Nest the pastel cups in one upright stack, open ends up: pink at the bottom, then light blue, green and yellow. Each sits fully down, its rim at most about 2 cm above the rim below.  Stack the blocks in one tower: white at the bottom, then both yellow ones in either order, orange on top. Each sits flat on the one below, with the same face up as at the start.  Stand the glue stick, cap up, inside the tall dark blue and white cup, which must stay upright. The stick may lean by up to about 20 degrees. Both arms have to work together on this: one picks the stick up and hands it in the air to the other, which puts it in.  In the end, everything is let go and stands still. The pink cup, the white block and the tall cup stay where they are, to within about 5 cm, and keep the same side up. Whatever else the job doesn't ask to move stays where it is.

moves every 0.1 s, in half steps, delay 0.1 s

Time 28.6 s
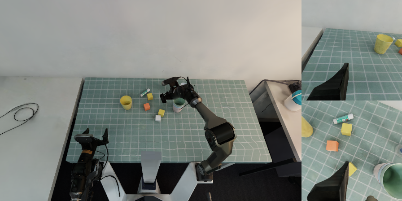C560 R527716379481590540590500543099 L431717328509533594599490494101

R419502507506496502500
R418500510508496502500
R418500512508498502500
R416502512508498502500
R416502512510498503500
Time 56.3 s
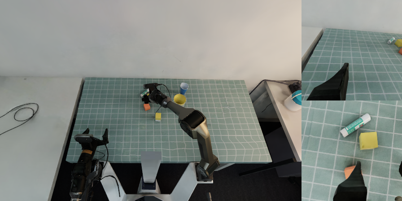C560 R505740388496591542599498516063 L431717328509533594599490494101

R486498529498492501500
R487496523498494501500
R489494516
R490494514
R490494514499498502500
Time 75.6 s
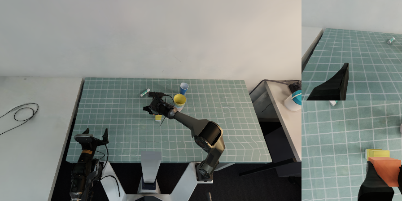C560 R511722356504595530600498492028 L431717328509533594599490494101

R510494488504502499490
R510494488
R510494488
R511494489504502501490
R508494492
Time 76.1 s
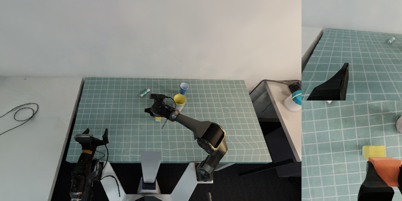C560 R513723354505595530600498491028 L431717328509533594599490494101

R504494495
R501494498
R500494500
R500492500
R500494500
R500494500
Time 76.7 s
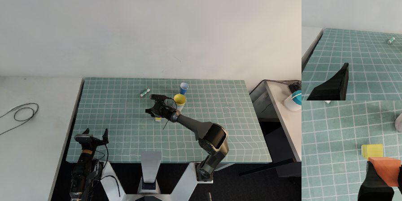C560 R514722353504595531600499490028 L431717328509533594599490494101

hold
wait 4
R502504515
R505506528500498500490
R503506526
R503512528
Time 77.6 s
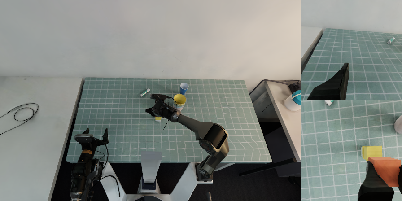C560 R515722355504595532600499491028 L431717328509533594599490494101

R499518527500496500490
R499520527
R497520524
R498514516
R499516510
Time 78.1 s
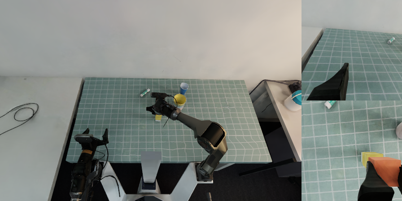C560 R515724358504594533600499493028 L431717328509533594599490494101

R500520508
R500524508
R503528505
R503522505
R505516505
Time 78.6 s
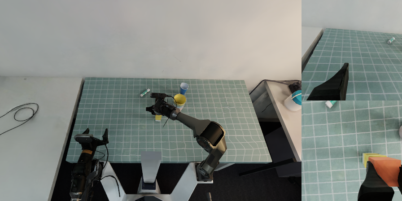C560 R514727359503594533600499494028 L431717328509533594599490494101

R505512505
R505512505
R505512505
R505512505
R503510503
R502506501
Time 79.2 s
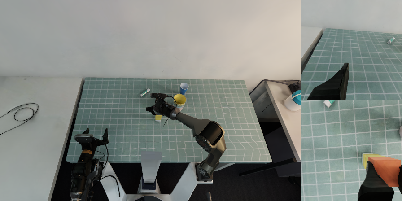C560 R515728359503595533600499493028 L431717328509533594599490494101

hold
hold
hold
R500498500500500500530 L504472509493504504460
R500498500500500500530 L508444517485506508460
R500498500500500500520 L509434519485508510460
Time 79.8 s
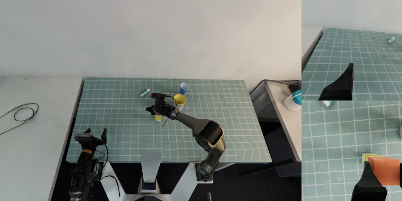C560 R515728360503595532600499493046 L431715329510535593599490493076

R500484500 L512436530482510512479
R500472500 L514442539478510513492
R500460500 L518440547476512512500
R500464500 L514460533483508508500
R501460498501502511500 L515468537485510510500
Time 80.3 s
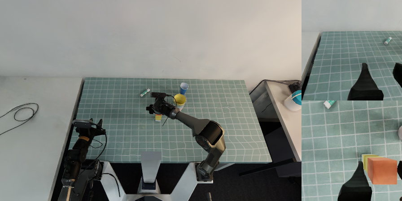C560 R515726360504594533600498493057 L434700336513546588599496488045

R501456496503504519500 L518468549480510511500
R499460496503504519500 L516470546483510510500
R502464494504504522500 L517472552483510508500
R505466491504504524500 L519476559481512509500
R509466490503506528500 L526480570481514509500
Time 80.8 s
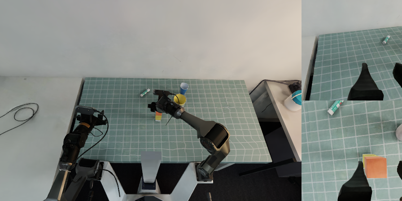C560 R516720360497594534599507490057 L437693345515555582598501481045

R511466491505506528500 L529482575481514509500
R513470491505504528500 L531490575481514509500
R513474491505504526500 L535494574481514509500
R512476493505504526500 L537504575481516509500
R512476493506504524500 L539510575480516511500
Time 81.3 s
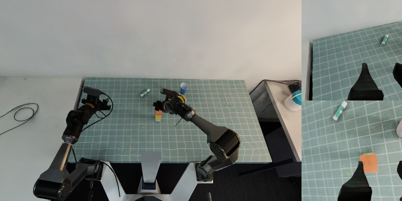C560 R521716358482591536596525485057 L443689364518567572596504472045

R512478493506504524500 L540516573482516512500
R512478493506504524500 L543520570483516510500
R512480493506502524500 L541526568483516510500
R510480493506502522500 L542532566483516510500
R510480494506502522500 L544538564485516510500
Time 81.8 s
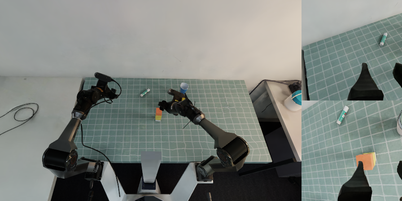C560 R525714357470587539590539482057 L451693379521576562592506462045

R510480494505504520500 L545540560485516510500
R509478496505504520500 L548544557485518510500
R510480494505502520500 L547548555485518510500
R509480496507502519500 L548552551485518510500
R509482496507502519500 L549554547485516508500
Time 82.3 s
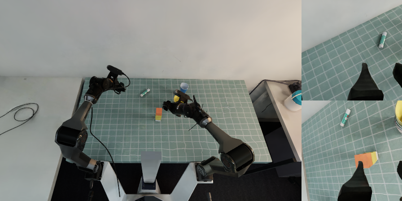C560 R528712356462583541585549480057 L461701392522582552587508451045

R509480496505502518500 L551558541485516508500
R509480496506502516500 L551560539485516508500
R507480498506502516500 L551562535487516509500
R507482498506502514500 L550564530487516509500
R507482498506502514500 L551566527488516507500
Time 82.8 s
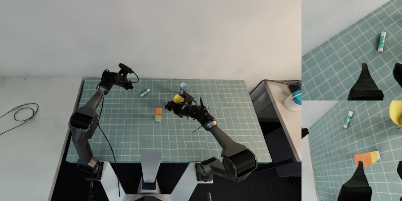C560 R531711355456579543580556478057 L470712401523587544582507443045

R507482498507502512500 L549568524487518509500
R507482498507502512500 L550570520487518509500
R507482498505502512500 L551572516488516507500
R504484499506502510500 L549572510488516507500
R502484499506502510500 L546566507488516507500
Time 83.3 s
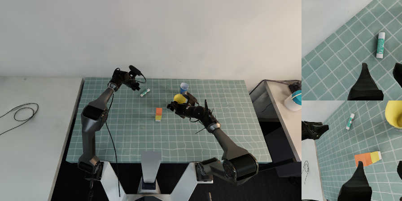C560 R533710355451575545575562478057 L481727407523591535575506434045

R501486496504500507500 L535550501490512506500
R501486498504500507500 L530542498493510504500
R501486498505500505500 L526536497493508502500
R499488496503500505500 L524534496493508502500
R497488495 L522530496493508502500
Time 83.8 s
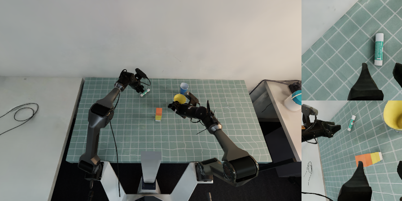C560 R534710355450573546573564477057 L486735408522593530571506429045

R497488497 L518526495493508502500
R497488497 L514518494495506503500
R497488497503498505500 L514516494496504501500
R497492495503498505500 L515518492496504501500
R499494496 L516520494496504501500
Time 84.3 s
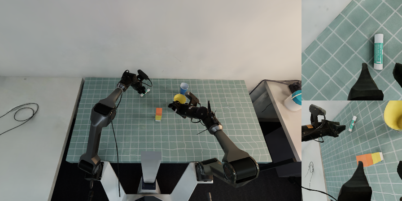C560 R534708355448571547572566478057 L488740409522594527568505427045

L516520494496506501500
L514516494496504501500
L510510493
L508506492
L506504493
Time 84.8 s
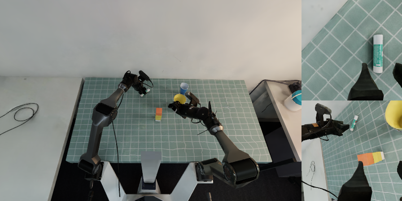C560 R534708355448571547571567479057 L489742409522594526567505426045

L506506493
L507506491
L506506493
L505502495
hold
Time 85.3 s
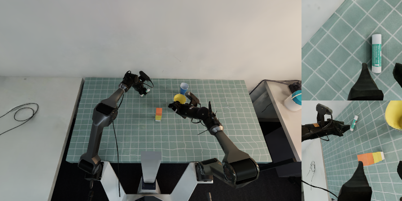C560 R534708355448571547571567479057 L490742408522594525567504426045

hold
hold
hold
L508514502500500500487
L517528505500500500487
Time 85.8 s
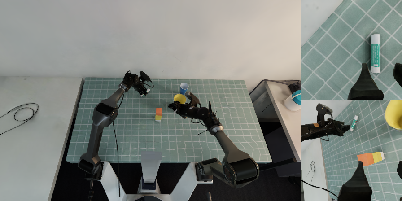C560 R534708355448571547571567479057 L490742408522594525567504426038

L515538506500500500494
L509538507
L502530509
L500526508
L496522505
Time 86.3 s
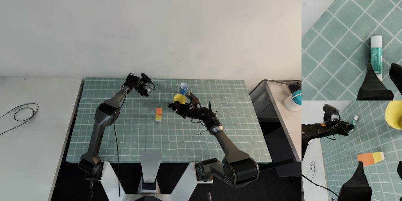C560 R534708355448571547571567479057 L492748408522595524566504425033

L497524503
L495524503
L495524503
L495524503
L495520503
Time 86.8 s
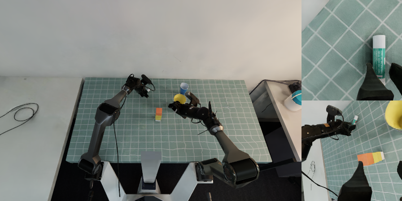C560 R534708355448571547571567479057 L493752408522595524567504425033

L495514503
L495508503
L495506503
L493506502
L493506502
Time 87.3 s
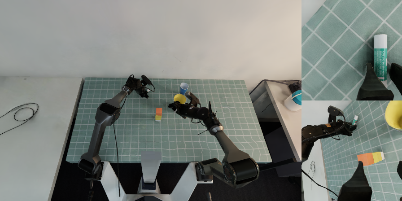C560 R534708355448571547571567479057 L493753408522594524567504425033

L495504503
hold
hold
hold
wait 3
R498498514501498502488 L500500500500500500477
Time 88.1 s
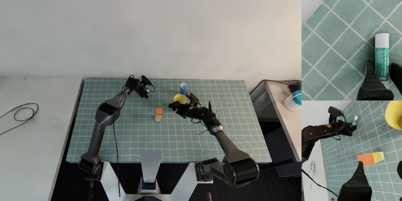C560 R534708355448571547571567479057 L492754408522594524567504425033

R496494528503494503488 L500500500500500500477
R492490552508490502493 L502478499501502496490
R488486572510486503500 L504458499504504495492
R486482581512482503500 L514434496511510484492
R485482583512480503500 L521416493519516476492
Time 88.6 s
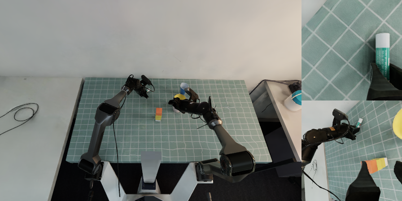C560 R533707362444568547571569485046 L493752408524594525566503425018

R486482581513480504500 L531412492523522469490
R486482581513478504500 L539414494526522466490
R486482581513478504500 L543420493526522466490
R486482581513478504500 L546424492526522466490
R484484579513478504500 L546424490528522466490
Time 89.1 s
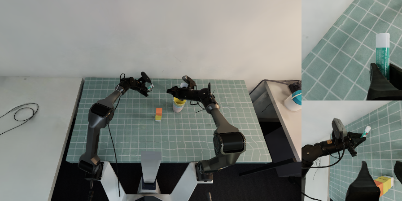C560 R531703381435562544570571503046 L500736406550580533553501415018

R487484577513480504500 L546424490528522466490
R486486573512482503500 L547424488526522466490
R489488563509484505500 L544426490526522468490
R490492543505490504500 L532442490519516476490
R494494529503492503500 L527450491516512480490
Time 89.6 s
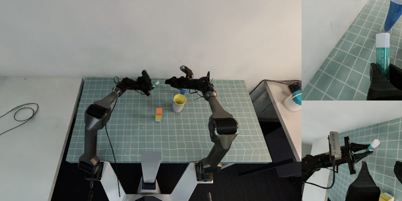C560 R529701394429557541567572516046 L509724404570561536541507409018

R494494523502494501500 L524456488511512482490
R496494522502494501500 L524458488511512484490
R497496520 L522460487508510486490
R498500516 L521464485508510488490
R499504510 L514470485505508491490
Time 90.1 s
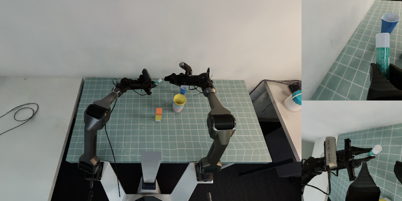C560 R528699398427556540566573519046 L512719405576553537539509408018

R499504510500498500500 L514472485505508491490
R499504510 L515472483503510490490
R499502512 L517470482503510490490
R499500512502498499500 L519470483505510491490
R499500510 L514474485502508492490
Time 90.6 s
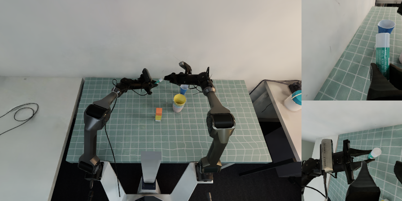C560 R528700399427555539566573519046 L513717404579548537537510407018

R498500506 L511478489502506494490
R498502506 L510480488502506494490
R498502506 L510480488501506496490
R499502504 L510480488501506496490
L508482488499506496490
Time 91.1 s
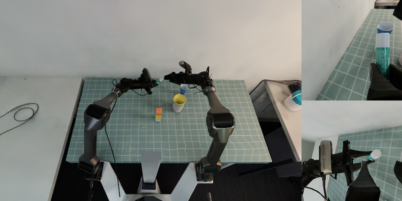C560 R528699400427555540566573520046 L514716404580547537536511407018

L507484490
L506486493
L502490499
L502494501
hold
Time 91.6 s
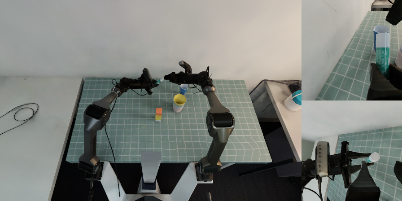C560 R528700400427556539566573520046 L515714402582546535534510406018

hold
hold
hold
R490508507499498498500
R478514513
R473520515499498496500
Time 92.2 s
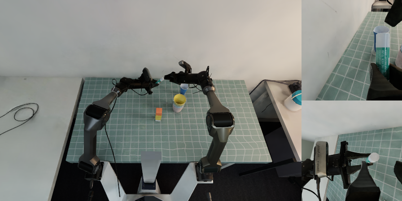C560 R527701401427556539567572521046 L515714402582546535534510406018

R472520513
R476516512
R484512512
R489508511
R489506511
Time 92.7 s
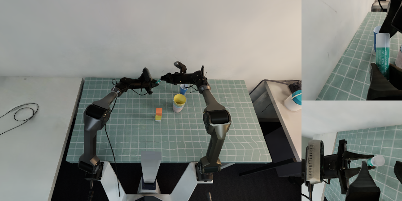C560 R522704402427558536567571522046 L515714402582546535534510406018

R488506513
R486508513
R489506511
R493502509
R498498508
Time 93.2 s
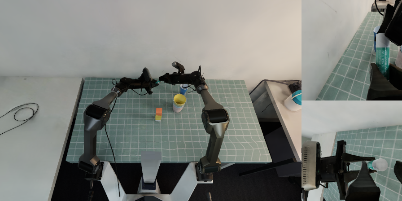C560 R520706403427558536567571522046 L515714402582546535534510406018

R498496506
R498498506
R499498504
hold
hold
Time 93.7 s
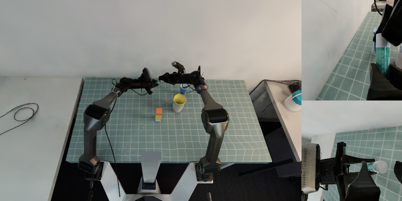C560 R520706404428558538568571521046 L515714402582546535534510406018

R500498500500500500463
R500498500500498500463
R500498500500498500477
R500500500500500500491
R501500498498500499492
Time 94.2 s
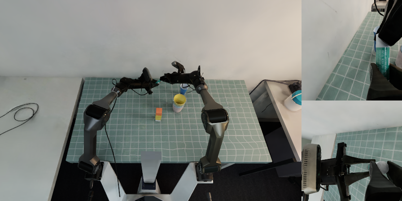C560 R520706404428558538567571521018 L515714403582546535534510406018

R501502498498500499492
hold
hold
hold
hold
L500500500502500501528
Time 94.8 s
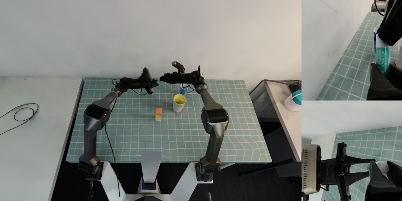C560 R520706404428558538567571521018 L515714403582546535534510406018

L500500500502500501528
L500500500500500500518
hold
hold
hold
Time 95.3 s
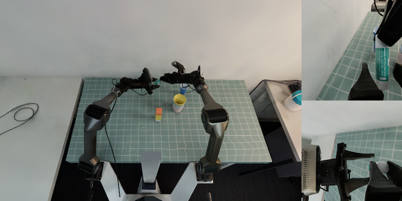C560 R520706404428558538567571520018 L515713402582546535534510406045

hold
R515488504502500494490 L487494494
R531476507503502488490 L474488491
R550468506505506474490 L453484481
R567466504508510463490 L438482477
R577468499510512457490 L431488472
R580474495511512453490 L433490471
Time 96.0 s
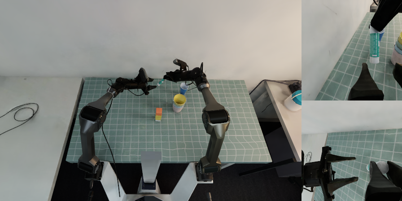C560 R528703405441569541580556521018 L507709398582546535533511406045

R581484493511512453490 L442494471
R581490493511512453490 L447496473
R579492493513512454490 L455498475498500501500
R575494492512512456490 L460500479
R554496494509510469490 L473502486
